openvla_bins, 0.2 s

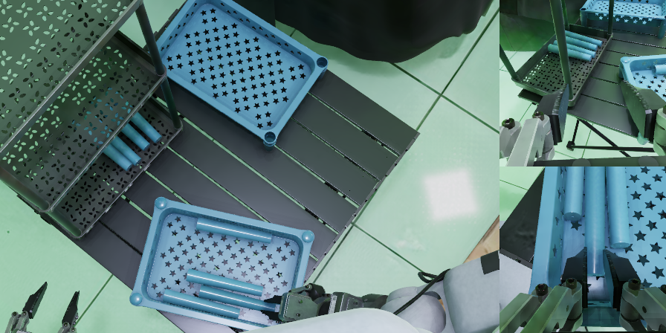R 30 236 1274, -64 4 77, 21 -95 23, 17. L -283 188 1129, 21 -71 68, 97 24 -6, 45. Camera 1334, 0 -23 -97

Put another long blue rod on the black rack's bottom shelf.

128 128 128 128 128 128 0 128 128 128 128 128 128 114
